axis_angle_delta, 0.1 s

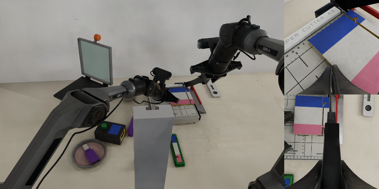R 387 -268 171, 40 -1 -92, 3 -100 2, 18. L 498 -146 16, 55 -50 -67, -67 -74 0, 0. Camera -227 20 603, 78 -7 -62, -9 -100 0

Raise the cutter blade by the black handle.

right position: 1.6 0.2 2.4; rotation: 0.28 -0.95 -0.15 6.8; gripper: 0.0
left position: 0.0 0.0 0.0
